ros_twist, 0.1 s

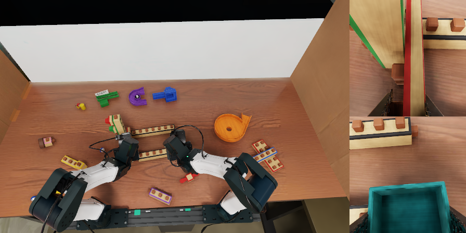R 287 -63 72, 68 8 -73, 14 -99 1, 63. L 296 168 52, 72 8 -69, 12 -99 1, 27. Camera -150 -30 964, 56 -2 -83, -4 -100 0

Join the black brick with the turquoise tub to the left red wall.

right_twist: {linear: {x: 0.003, y: 0.002, z: -0.001}, angular: {x: -0.02, y: -0.01, z: -0.02}}
right_gripper: {position: 0.022}
left_twist: {linear: {x: 0.000, y: 0.000, z: 0.000}, angular: {x: 0.00, y: 0.00, z: 0.00}}
left_gripper: {position: 0.000}
